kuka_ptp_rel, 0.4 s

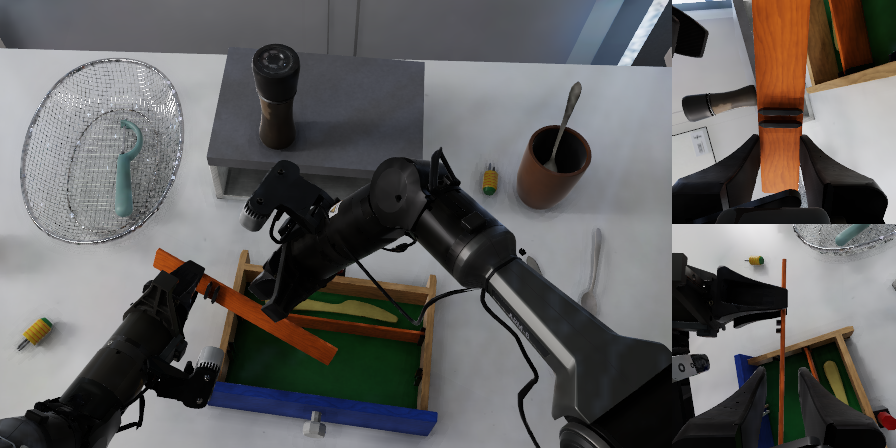R joints 37 113 -94 39 60 -44, 317 69 174, -3 61 -79, 89 -35 -30, 27. L joints -25 90 -15 -1 -53 96, 328 163 127, 88 -35 -33, -23 29 -93, 33. Camera 5 7 861, 49 -1 -87, 2 -100 3

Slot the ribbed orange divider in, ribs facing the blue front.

R: PTP_REL {A1 1.72, A2 2.42, A3 1.00, A4 1.69, A5 -3.89, A6 -0.48}
R: GRIP(25.9)
L: PTP_REL {A1 -0.23, A2 0.27, A3 0.00, A4 -0.16, A5 -0.32, A6 0.12}
L: GRIP(0.0)
